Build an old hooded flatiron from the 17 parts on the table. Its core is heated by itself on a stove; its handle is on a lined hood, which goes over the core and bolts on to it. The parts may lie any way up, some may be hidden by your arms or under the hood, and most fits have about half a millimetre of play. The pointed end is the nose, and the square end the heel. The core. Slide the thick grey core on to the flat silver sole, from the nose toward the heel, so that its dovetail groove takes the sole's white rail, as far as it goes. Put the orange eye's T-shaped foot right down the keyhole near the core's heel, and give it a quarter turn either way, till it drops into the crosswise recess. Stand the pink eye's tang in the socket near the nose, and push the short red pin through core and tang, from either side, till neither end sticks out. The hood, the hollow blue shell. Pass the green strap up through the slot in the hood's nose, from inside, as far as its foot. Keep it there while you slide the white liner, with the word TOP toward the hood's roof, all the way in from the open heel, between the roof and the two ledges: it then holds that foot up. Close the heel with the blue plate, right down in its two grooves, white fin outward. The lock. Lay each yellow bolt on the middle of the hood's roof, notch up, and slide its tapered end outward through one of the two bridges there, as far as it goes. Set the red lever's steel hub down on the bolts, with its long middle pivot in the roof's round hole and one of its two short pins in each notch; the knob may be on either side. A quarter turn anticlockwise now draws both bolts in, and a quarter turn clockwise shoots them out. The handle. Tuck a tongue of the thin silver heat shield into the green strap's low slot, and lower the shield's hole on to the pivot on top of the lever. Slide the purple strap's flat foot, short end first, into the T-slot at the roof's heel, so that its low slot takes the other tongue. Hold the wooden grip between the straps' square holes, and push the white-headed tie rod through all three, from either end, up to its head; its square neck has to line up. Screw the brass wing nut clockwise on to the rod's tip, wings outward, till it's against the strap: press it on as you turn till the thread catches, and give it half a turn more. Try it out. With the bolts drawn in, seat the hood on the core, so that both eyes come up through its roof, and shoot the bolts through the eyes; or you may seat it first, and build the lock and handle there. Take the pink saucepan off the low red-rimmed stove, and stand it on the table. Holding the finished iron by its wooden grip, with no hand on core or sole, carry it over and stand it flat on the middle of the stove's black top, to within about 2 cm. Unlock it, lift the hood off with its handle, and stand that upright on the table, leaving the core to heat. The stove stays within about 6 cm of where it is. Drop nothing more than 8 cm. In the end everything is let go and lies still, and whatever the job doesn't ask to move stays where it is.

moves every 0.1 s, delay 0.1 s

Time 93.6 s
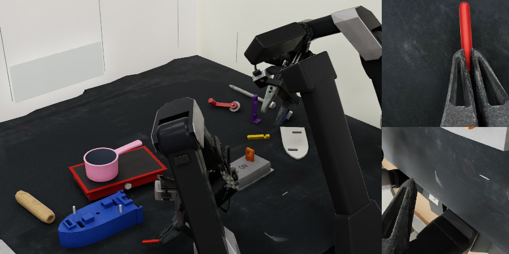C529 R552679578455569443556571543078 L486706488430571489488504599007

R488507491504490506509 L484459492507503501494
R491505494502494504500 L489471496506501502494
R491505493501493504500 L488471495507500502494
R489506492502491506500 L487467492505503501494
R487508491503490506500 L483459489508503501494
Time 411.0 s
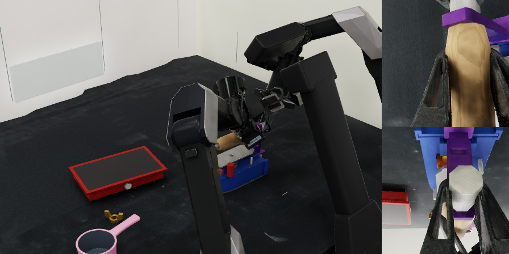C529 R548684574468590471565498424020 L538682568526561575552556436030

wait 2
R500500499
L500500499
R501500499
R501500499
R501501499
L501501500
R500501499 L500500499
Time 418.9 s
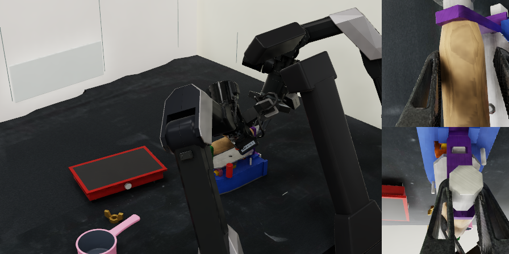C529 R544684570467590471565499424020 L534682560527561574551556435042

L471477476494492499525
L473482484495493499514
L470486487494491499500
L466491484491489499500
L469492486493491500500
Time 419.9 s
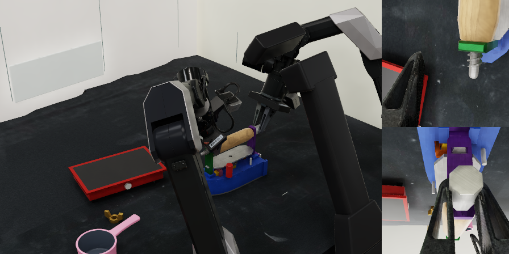C529 R544684570467590471565500424020 L509677543512581557568535436067

L471501486492491499500
L471501486492491499500
L469503484491491499500
L472504486492492499500
L472504486491491499500
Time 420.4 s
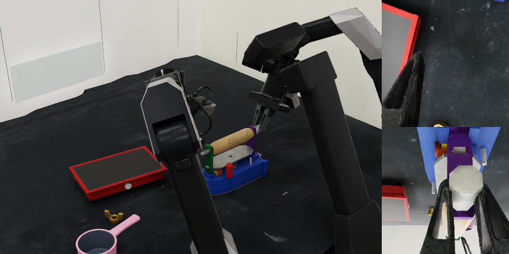C529 R544684570467590471565500424020 L493680534505590544578524443067

L470506484489490499500
L472506487491492499500
L472506488491492499500
L469507485490491499500
L473507487491492499500
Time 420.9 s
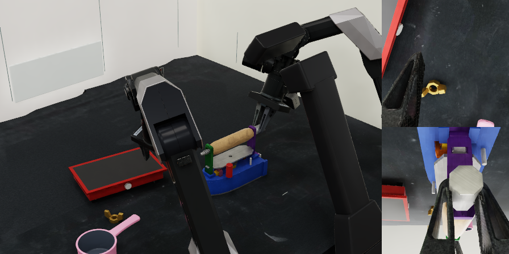C529 R544684570467590471565500424020 L481682527501596529586514451067

L473510487491492499500
L470512485490491499500
L471512486490491499500
L474515487490492499500
L474518487490492499500
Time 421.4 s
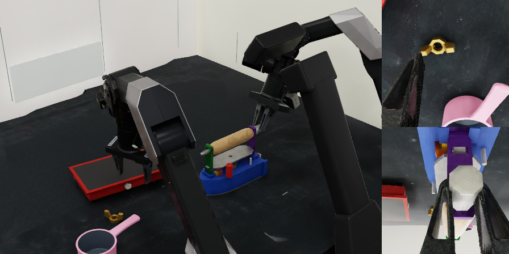C529 R544684570467590471565500424020 L467686519499599513592506462067

L475519487490492499500
L484514493494494499500
L490515497497497499500
L493516497
L494516497
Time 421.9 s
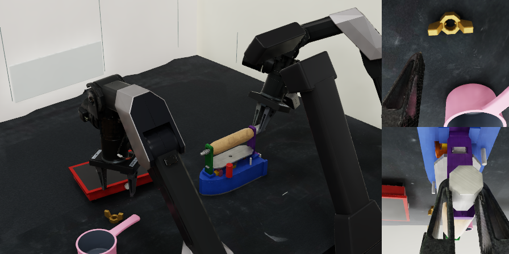C529 R544684570467590471565500424020 L459694515499600503595502470067

L496514497498499500500
L496510498
L496509498
L496509498
L496508498499499500500
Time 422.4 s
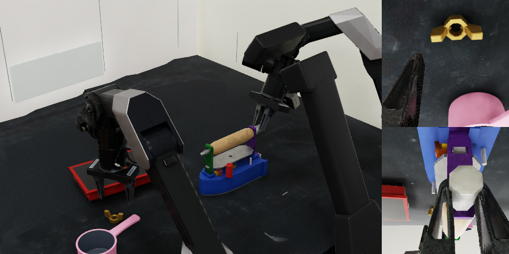C529 R544684570467590471565500424020 L458698514499600501596501471067

L496508498
L497508498
L498505499
L498502499
L498501499
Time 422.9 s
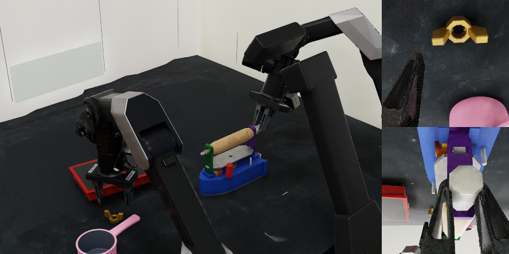C529 R544684570467590471565500424020 L457701513499600500596501471067

L498501499
L498501500
hold
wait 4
L499508500500499500500
L498514501
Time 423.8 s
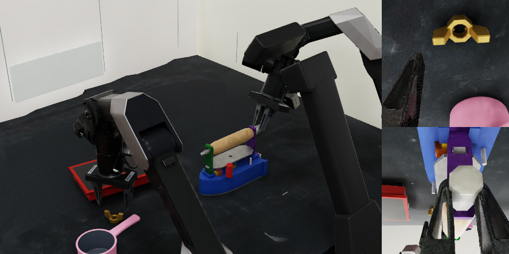C529 R544684570467590471565500424020 L456702514499600501596502472067

L500517500
L501512500
L501509499
L501508499
L501509499
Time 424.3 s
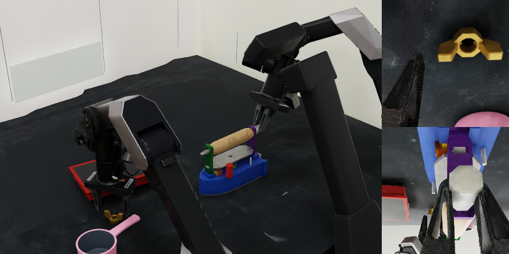C529 R544684570467590471565500424020 L456707514499600500596502472067

L501509500
L501508500
L502507499
L502507499
L501505499499500499463
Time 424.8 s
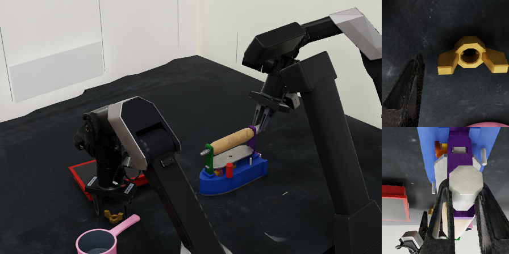C529 R544684570467590471565500424020 L456710514499600500596501472067

L501503499499500499463
L501502499500500499476
L501501500500500499485
L501500500500500500485
L501501500500500500485
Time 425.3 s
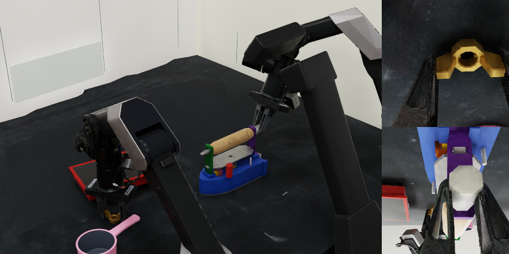C529 R544684570467590471565500424020 L456711514499600500596501472046

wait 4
L503485502
L506470503501499499490
L506471506507493497490
L504479507512487496490
L506486505512485495490
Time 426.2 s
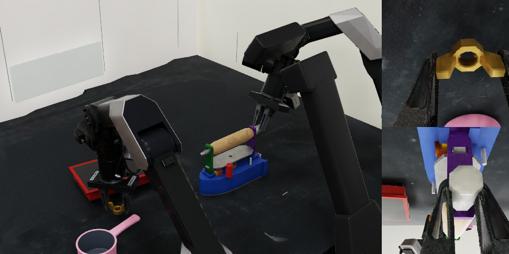C529 R544684570467590471565500424020 L459705515504600504598497478046

L509489503511486494490
L512488505511487492490
L511488505511486492490
L511488505511487492490
L512488504510487491490
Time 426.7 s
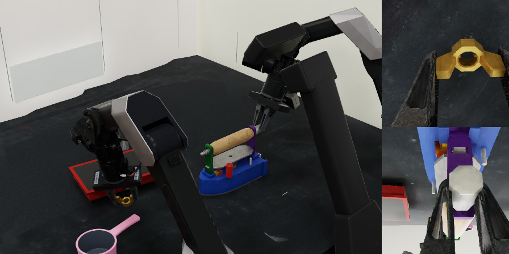C529 R544684570467590471565500424020 L464702518516595527598482504046

L512488505510487490490
L512489505510488489490
L512489505510489489490
L512489505509489488490
L512489505509490487490
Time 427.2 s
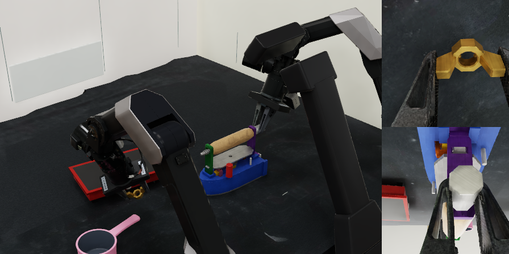C529 R544684570467590471565500424020 L470699521527585544590461520046

L512489505509490487490
L512490505508491486490
L513489505508492486490
L513490506507492485490
L514489505507493484490
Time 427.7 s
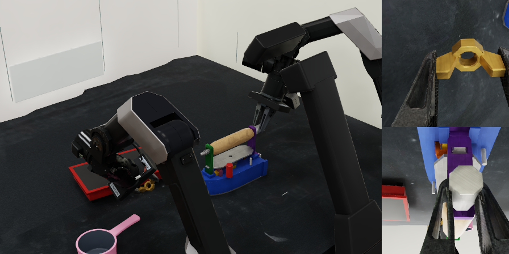C529 R544684570467590471565500424020 L478695524541568561569433528046

L514489506507495484490
L514490506507496484490
L515491506506496483490
L515492506505497482490
L515491506505499482490
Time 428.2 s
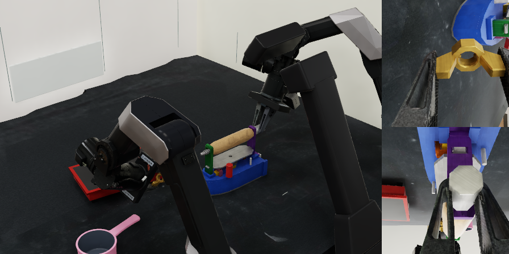C529 R544684570467590471565500424020 L484692527551549571545415526046

L515491506504500482490
L516493506503501481490
L516493507503502481490
L516494507503503481490
L516494506502504482490
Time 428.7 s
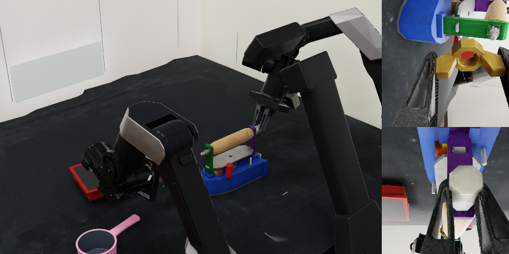C529 R544684570467590471565500424020 L492687530564525573513403521046

L516494506501506482490
L515494507501507482490
L509497505501504489490
L509500504501502495490
L510498505500502497490
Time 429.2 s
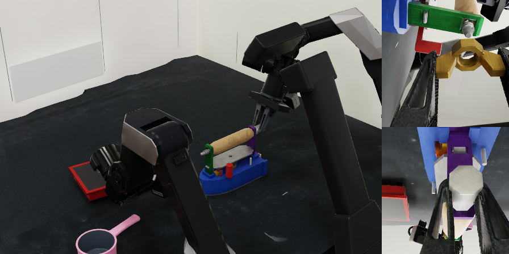C529 R544684570467590471565500424020 L499685533573506568488403521046

L510497506501502498490
L507498505500501498490
L507499504500501498490
L507499505500501497490
L507499505
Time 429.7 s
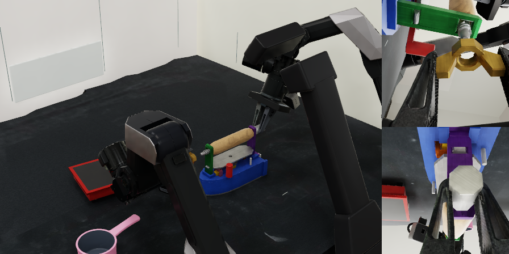C529 R544684570467590471565500424020 L503684536575502566484404521046

L506500504501501499490
L504500502
hold
hold
hold
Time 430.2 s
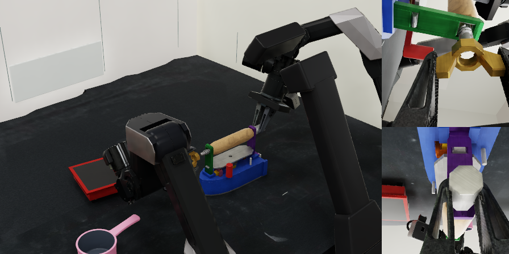C529 R544684570467590471565500424020 L504684536575501566483404520046

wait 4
L501499502499500499490
L503499504498500498490
L503499505
L503501504
L503501503
L503501503
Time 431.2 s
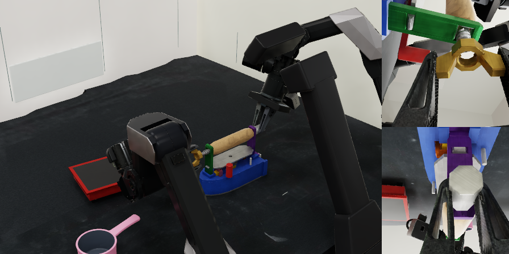C529 R544684570467590471565500424020 L506684538575500566481404522046

L503501503
L503501504
L504501504
L504501504
L504501504
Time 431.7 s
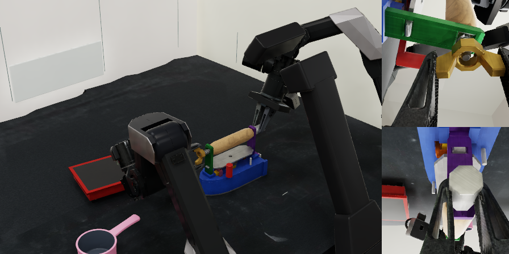C529 R544684570467590471565500424020 L508684540575501566481404522046

L505500504
L505500504
L506500505
R499500498 L500500500
R498500498 L500500500
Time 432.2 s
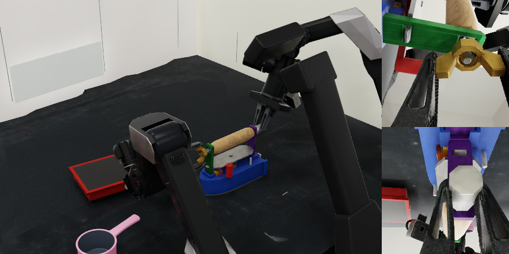C529 R544684571467590472564500424020 L508684541575501566481404522046

R498500497
R499500498
hold
L500499501517500515490
L500499501533500530490
L500500500537499534490
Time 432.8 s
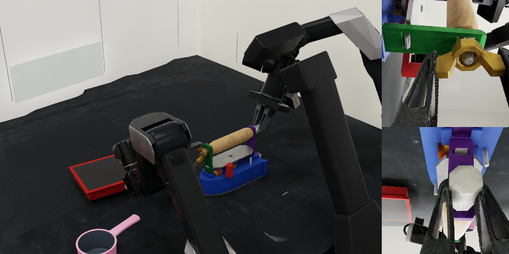C529 R544684570466590472564500423020 L508684541575501566502400498046

L500501500537499534490
R502500499 L501500501538500535490
L502500502537500534490
L502500502537500534490
L501500502538500534490
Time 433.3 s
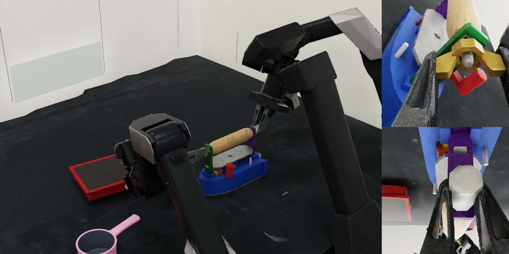C529 R544684570467590472565500424020 L508683542575500566556445437046

L501499501538500534490
L500500501538500535490
L500499500537500535490
L501499501537500534490
L501499502536499533490
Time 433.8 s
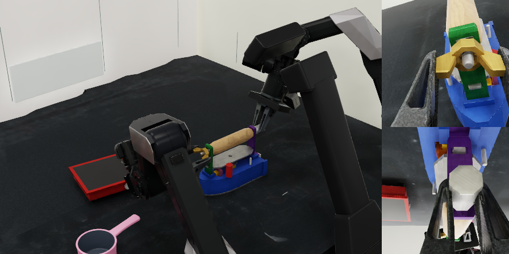C529 R544684570467590471565500424020 L509683542576500566561538430046

L501500502537500534490
L501500501538500534490
L500499501536500533490
L501499501537500534490
L501499501536499534490
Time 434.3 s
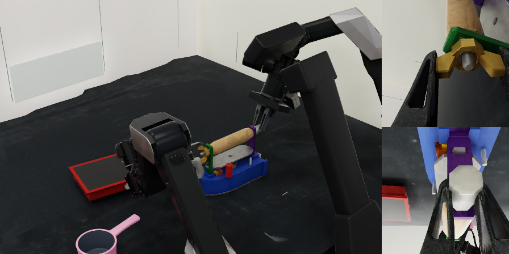C529 R544684570467590471565500424020 L509682542576500565514598484046

L500500501537499534490
L501500501537500534490
L500500500520500519490
L500500500503499504490
hold
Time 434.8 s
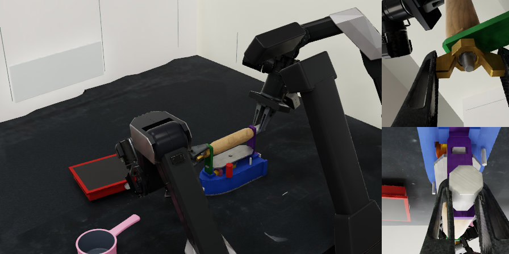C529 R544684570467590471565500424020 L510682542576500565474592531046

hold
L500500500500500500490
hold
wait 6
L500500500500500500514
L500500500500500500511
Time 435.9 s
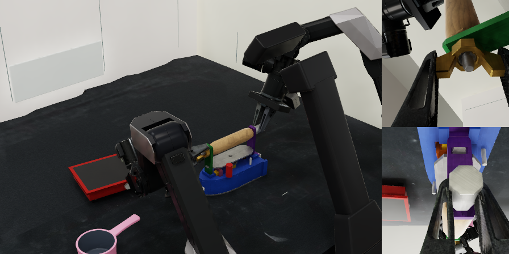C529 R544684570467590471565500424020 L510682542576500565474592530048

L500500500500500500508
hold
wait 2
L500500500483500485500
L500500499467500470500
L500499500463500466500
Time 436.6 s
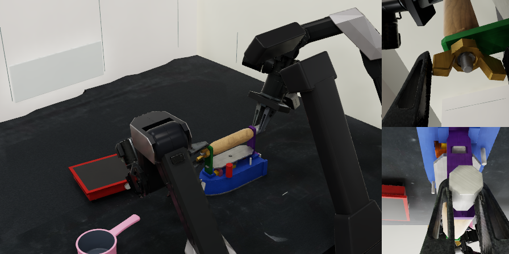C529 R544684570467590471565500424020 L510682542576500565495600505056

L500500499462500465500
L500501499462500465500
L500501499463501466500
L500501500463501466500
L500502500462500466500
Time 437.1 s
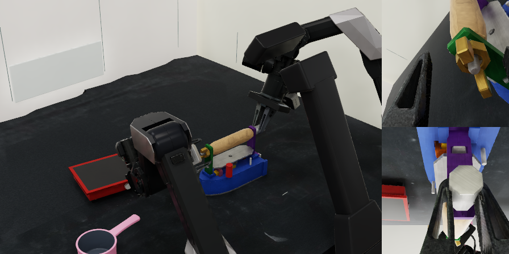C529 R544684570467590471565500424020 L509681543576500565547569446056

L500502500462500466500
L500502500462500465500
L500503500462500466500
L500504500461500466500
L500503500461500465500
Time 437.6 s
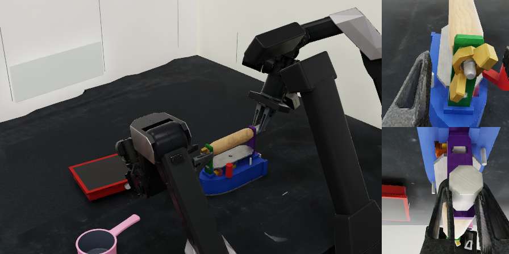C529 R544684570467590471565500424020 L509682543576500565562470428056

L499502500462500465500
L500502500462500466500
L500503500461500466500
L500502500478500481500
L499501501496500496500
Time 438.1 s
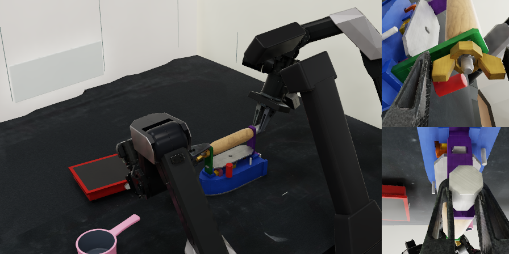C529 R544684570467590471565500424020 L510684542576500565526408470056

L499500501500500500474
L499500500500500500474
L499500500500500500484
L499500501500500500484
L500499501500500500484
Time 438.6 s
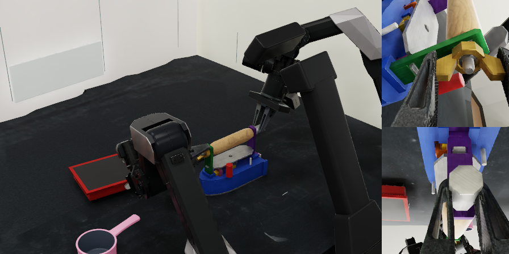C529 R544684570467590471565500424020 L510684542576500566526408470046

hold
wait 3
L500500500517500515490
L501500501533500529490
L502500502536500533490
L503501502536500533490
